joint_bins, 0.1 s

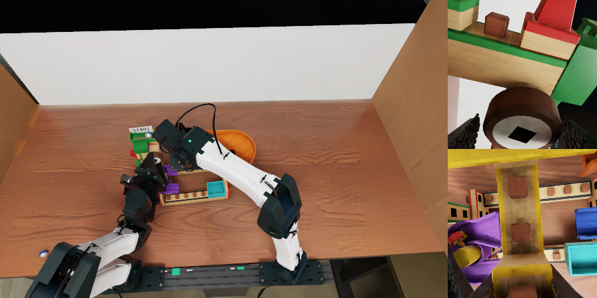R joints 53 108 110 -69 15 48, 309 69 227, 43 12 -89, 8 -99 -9, 31. L joints -24 65 9 59 -20 -105, 323 176 207, 100 -5 3, -2 24 97, 62. Camera -150 -30 964, 56 -2 -83, -4 -100 0

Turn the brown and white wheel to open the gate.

128 128 128 128 128 128 0 128 128 128 128 128 128 154
